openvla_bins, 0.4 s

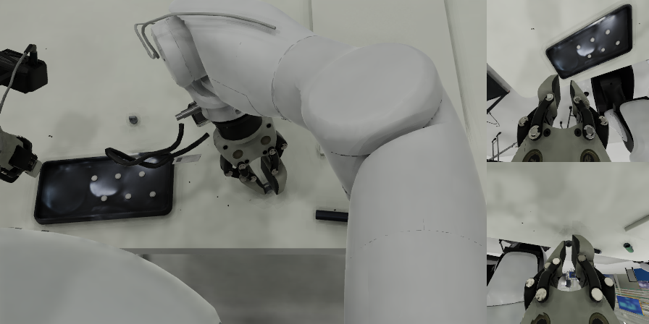R 31 31 932, 31 70 64, 89 -45 6, 10. L -284 5 912, 24 30 92, 89 31 -33, 18. Camera 860, -17 -46 -87

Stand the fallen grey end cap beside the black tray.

111 110 127 163 92 123 0 128 128 128 128 128 128 36
